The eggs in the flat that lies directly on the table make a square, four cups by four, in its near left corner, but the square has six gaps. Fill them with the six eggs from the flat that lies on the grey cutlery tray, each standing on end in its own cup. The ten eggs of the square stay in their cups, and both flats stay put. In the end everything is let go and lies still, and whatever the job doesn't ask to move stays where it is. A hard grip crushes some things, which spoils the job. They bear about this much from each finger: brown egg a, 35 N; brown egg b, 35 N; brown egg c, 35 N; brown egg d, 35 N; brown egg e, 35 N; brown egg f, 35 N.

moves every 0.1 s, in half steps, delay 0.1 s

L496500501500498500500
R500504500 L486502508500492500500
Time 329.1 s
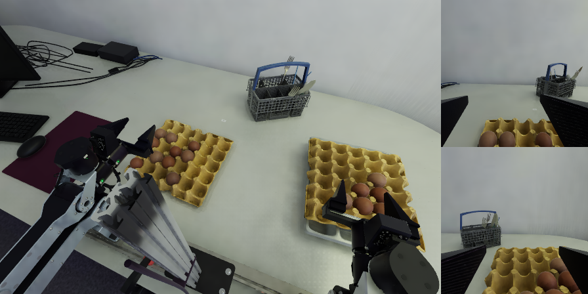C552 R581601304538504592592499462088 L446605358539503592592498461088

R500504500 L465500515500484500500
L444500521498474501500
L426500524498464501500
L410498522498458501500
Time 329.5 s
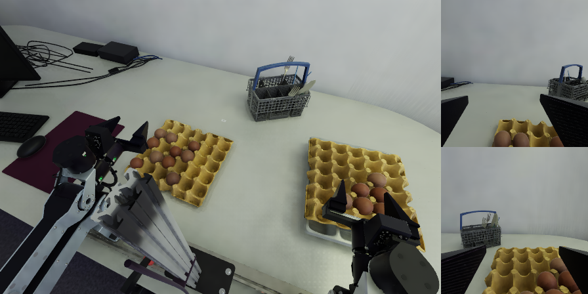C552 R581601304538504592592499462088 L436604361523503597597498477088

L396496518498452501500
L384496510497448499500
L378498499497446499500
L371496487499442498500
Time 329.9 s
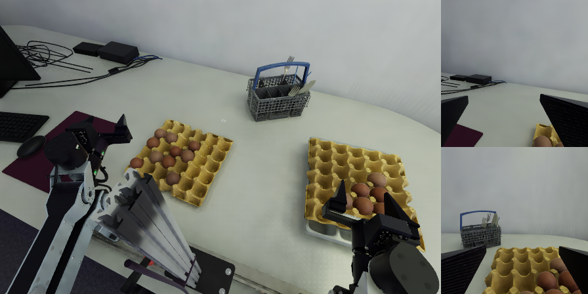C552 R581601304538504592592499462088 L414603364490503599599498510088

L371496476499442498500
L376496466499444498500
L380498456497446499500
L390498448497448499500
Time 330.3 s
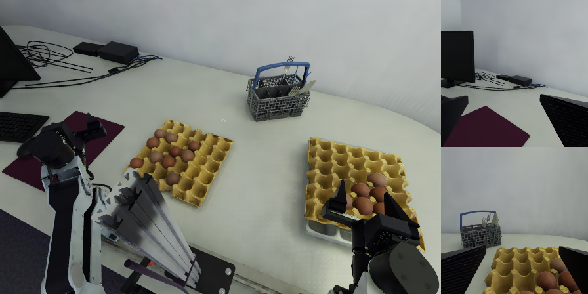C552 R581601304538504592592499462088 L389602358454503589589498546088

L404498445499454498500
L422498446500460500500
L437500451499466498500
L456500463499476498500
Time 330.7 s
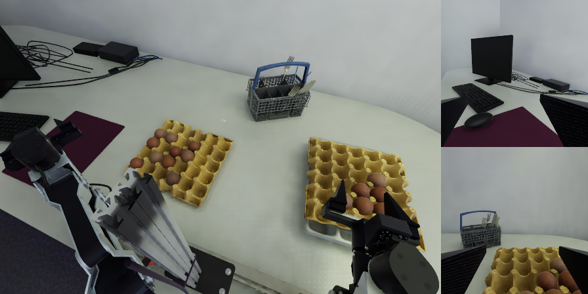C552 R581601304538504592592499462088 L373601348432503573573498568088

L474500478499486498500
L488500492502494499500
L496500500
hold
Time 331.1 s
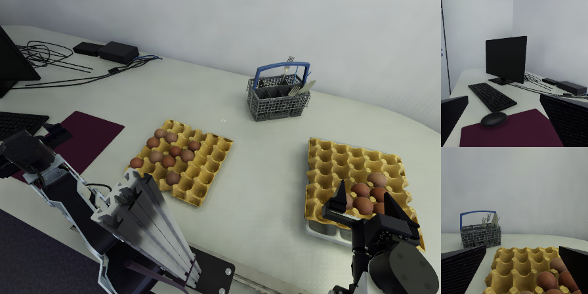C552 R581601304538504592592499462088 L369600345427502568568498573088

L501506502
L501504502
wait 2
R503498501496500500500
R505496502489502500500
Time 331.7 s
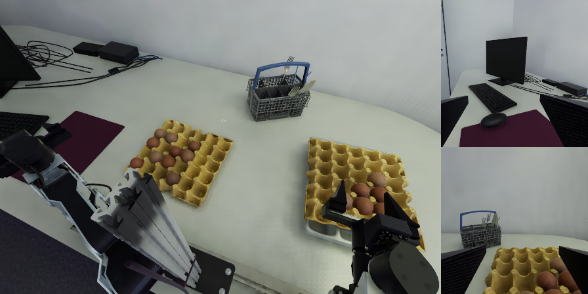C552 R581601304538504592592499462088 L369600345427502568568498573088

R510496505481502501500
R514496508475502503500
R521494509471502502500
R525496514469502503500
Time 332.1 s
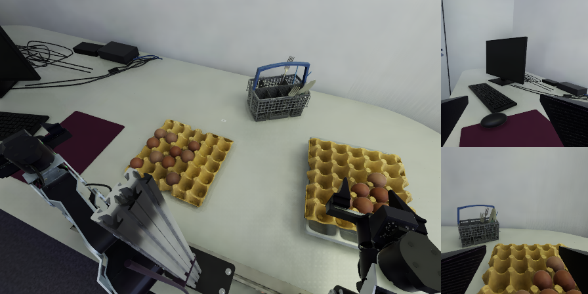C552 R583599305538516591592494462088 L369600345427502568568497573088

R531496520466504506500
R536500527465502509500
R543502533463502510500
R550510535462502512500
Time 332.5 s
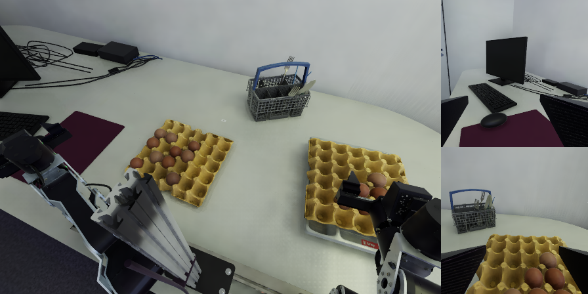C552 R589598309539536585592489462088 L369600345427502568568497573088

R554516540463500514500
R561524541465502515500
R564530540468502518500
R566538537469500520500
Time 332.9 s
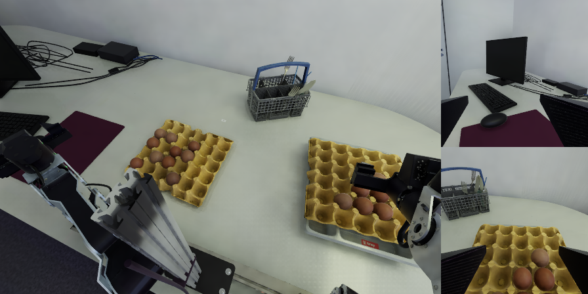C552 R599600317535556575593489465088 L369600345427502568568497573088

R569544534471500520500
R565548531475500518500
R561548524479500517500
R553546521481500518500
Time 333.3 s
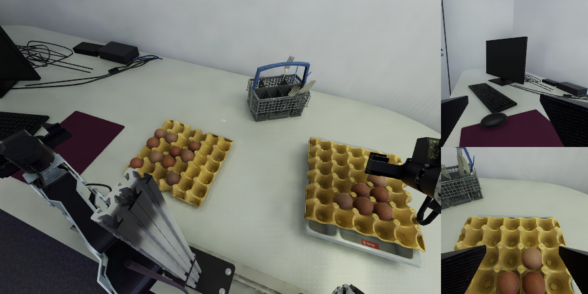C552 R610607323527570566594493468088 L369600345427502568568497573088

R546542515484502515500
R536536510489502511500
R521528505493500509500
R511518500496500506500
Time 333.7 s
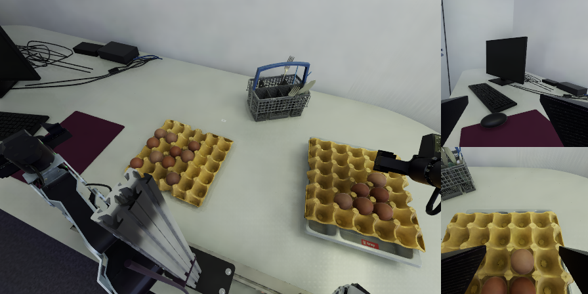C552 R616612325523576561595497468088 L369600345427502568568497573088

R506512500
R504510499
R504510499
R504510499
R504510499
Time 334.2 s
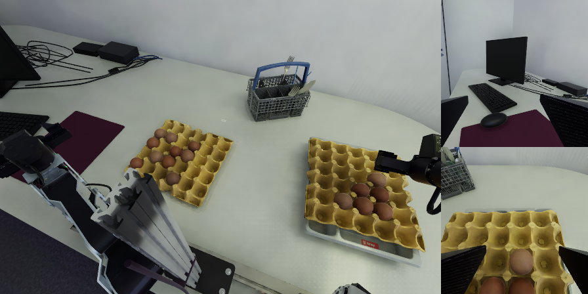C552 R617613325523576560595498468088 L369600345427502568568497573088

R502508499
R502504499
hold
hold
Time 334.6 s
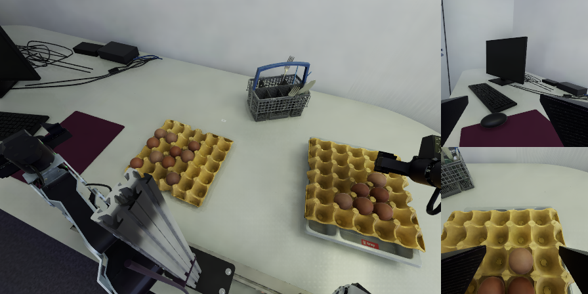C552 R617614325522577560595498468088 L369600345427502568568497573088

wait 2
R496522500500500500461
R492544497500502500461
R489540494499502503475
R489540494497500503493
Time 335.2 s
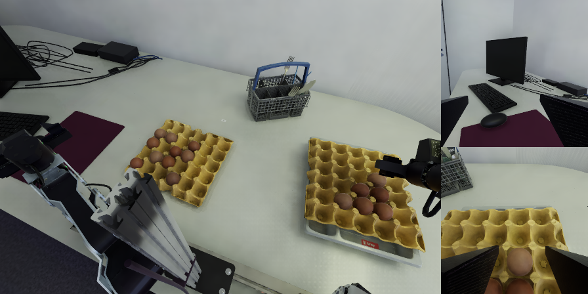C552 R617619324522577560595498468051 L369600345427502568568497573088

R496536500
R496538501
R493530498
R494524500
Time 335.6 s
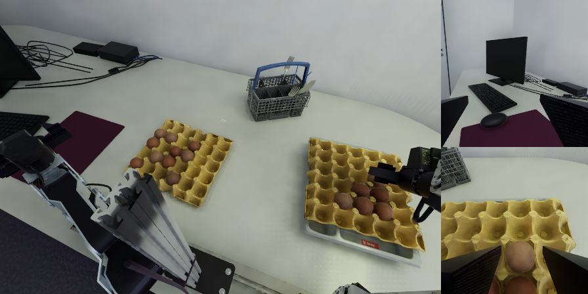C552 R617624324522577560595498468050 L369600345427502568568497573088

R497520503
R496522501
R496518500
R496518500
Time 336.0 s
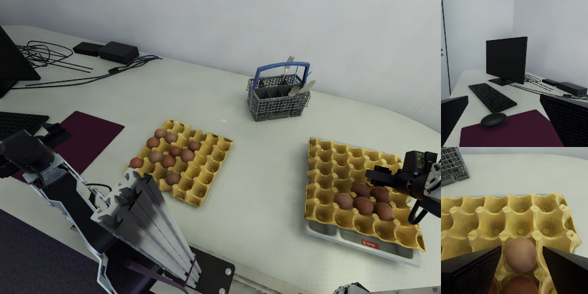C552 R617627325522577560595498468050 L369600345427502568568497573088

R496518501
R496514501
R496510501
R496508501
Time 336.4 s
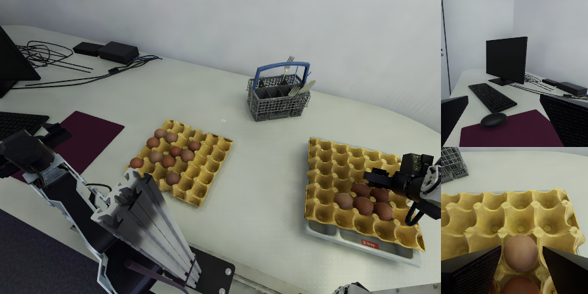C552 R617629325522577560595498468050 L369600345427502568568497573088

R496508501
R496506500
R496504500
R496502501
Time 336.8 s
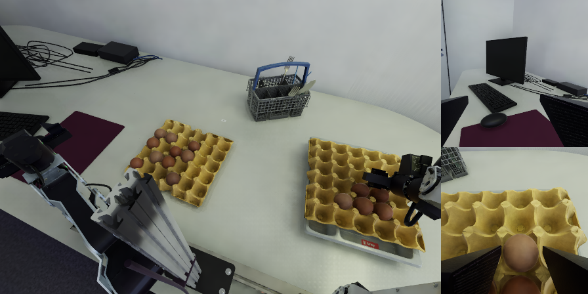C552 R617630325522577560595498468050 L369600345427502568568497573088

R496502501
R496502501
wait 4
R500500500500500500495
R500500500500500500495
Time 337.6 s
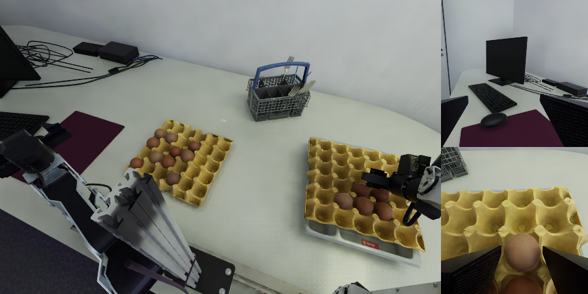C552 R616630325522577560595498468048 L369600345427502568568497573088

R500500500500500500490
R500500500500500500490
R500500500500500500490
R500500500500500500495
